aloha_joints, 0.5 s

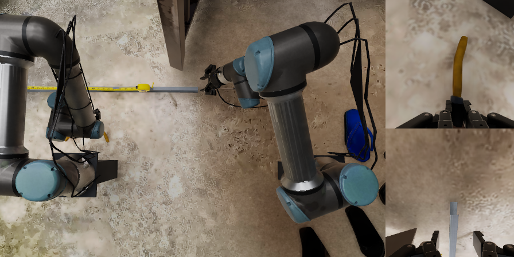R joints 111 -25 115 -190 -62 -67, 410 -23 130, 0 49 -87, -100 -1 -1, 53. L joints 86 -7 136 -208 -101 -43, 230 519 20, -20 -16 -97, -64 77 0, 19. Camera 82 4 1352, 10 2 -100, 1 -100 -1
[1.495, -0.120, 2.367, -3.625, -1.754, -0.751, 0.21, 1.930, -0.444, 2.001, -3.324, -1.090, -1.174, 0.60]

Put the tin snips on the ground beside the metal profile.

[1.495, -0.117, 2.366, -3.627, -1.754, -0.751, 0.55, 1.930, -0.444, 2.001, -3.324, -1.090, -1.174, 0.60]
